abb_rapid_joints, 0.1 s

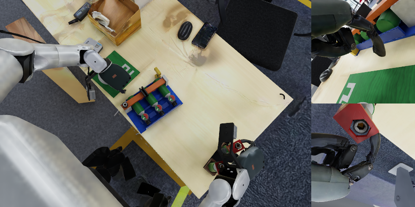R joints -6 10 9 -99 53 21 31, 425 -195 145, 27 36 -89, 91 -40 11, 43, tips 23 93 131, 3 154 142, -23 94 76, -48 99 82, -69 120 74. L joints -39 44 -74 -57 -74 28 -44, 340 325 28, 27 9 -96, 3 99 11, 80, tips 19 -57 73, 12 -168 143, -18 -102 65, -33 -120 76, -54 -128 64. Camera 180 -41 901, 23 20 -95, 66 -75 0
T_ROB_R: MoveAbsJ [-6.5,9.7,8.8,-99.2,52.6,21.2,30.8], vmax, fine, tool0;
T_ROB_R: g_MoveTo 42.7;
T_ROB_R: Set_thumb [23.1,92.9,131.1];
T_ROB_R: Set_index [2.5,154.0,141.5];
T_ROB_R: Set_middle [-22.6,94.1,76.0];
T_ROB_R: Set_ring [-47.5,98.8,82.4];
T_ROB_R: Set_little [-69.0,120.5,74.2];
T_ROB_L: MoveAbsJ [-39.5,43.7,-74.3,-57.2,-74.3,27.7,-44.4], vmax, fine, tool0;
T_ROB_L: g_MoveTo 80.2;
T_ROB_L: Set_thumb [18.9,-56.5,73.2];
T_ROB_L: Set_index [12.3,-168.4,142.6];
T_ROB_L: Set_middle [-17.9,-101.5,65.4];
T_ROB_L: Set_ring [-32.9,-120.0,75.9];
T_ROB_L: Set_little [-54.1,-128.1,63.9];

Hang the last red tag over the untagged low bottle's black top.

T_ROB_R: MoveAbsJ [-6.7,9.4,8.6,-99.0,52.5,21.1,30.7], vmax, fine, tool0;
T_ROB_R: g_MoveTo 0.0;
T_ROB_R: Set_thumb [23.2,92.1,131.2];
T_ROB_R: Set_index [2.5,154.2,141.6];
T_ROB_L: g_MoveTo 88.4;
T_ROB_L: Set_thumb [19.0,-57.0,73.8];
T_ROB_L: Set_index [12.3,-168.0,142.7];
